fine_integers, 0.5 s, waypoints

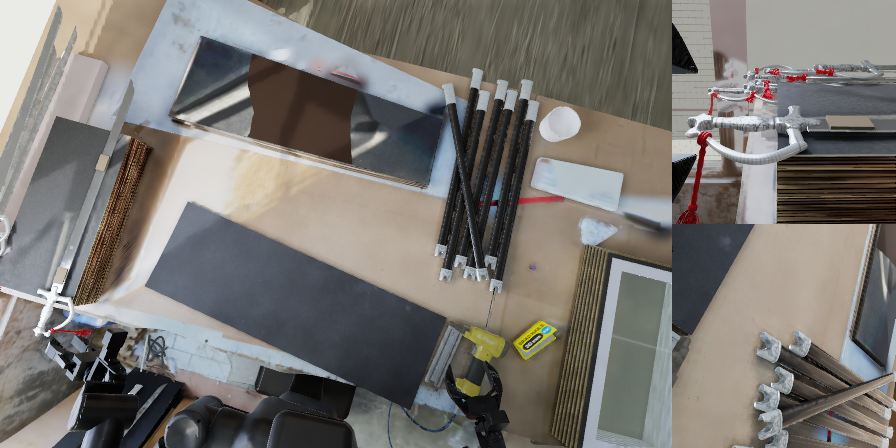R 264 -420 136, 76 32 -56, 41 -91 5, 103. L -47 734 198, 10 92 -37, 1 -37 -93, 55. Camera 417 52 1190, 11 4 -99, 31 -95 0
26445,-42040,13590,-25815,-5907,-13816,10300,-4659,73376,19762,-19507,582,-990,5485

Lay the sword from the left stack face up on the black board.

28755,-28186,15936,-23291,-11359,-17748,9646,-2962,79684,12900,-15794,747,-667,4858
